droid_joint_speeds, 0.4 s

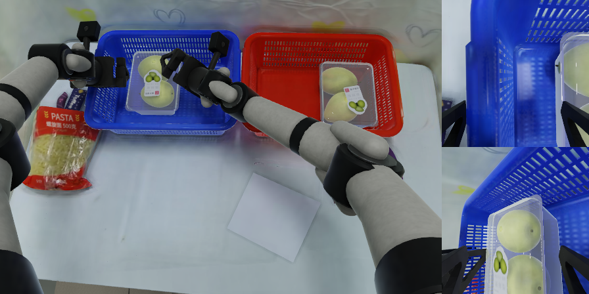R joints -43 1 -67 -55 114 -1 4, 576 145 107, 62 64 -45, 1 -59 -81, 88. L joints -61 30 -76 -39 91 31 -6, 571 322 80, 46 -9 -88, -2 -100 9, 90. Camera 88 -14 826, 37 6 -93, 5 -100 -5

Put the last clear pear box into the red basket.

[0.00, -0.01, 0.00, 0.00, 0.00, 0.00, -0.01, 0.00, 0.00, 0.00, 0.00, -0.01, 0.00, 0.00, 0.00, 0.00]
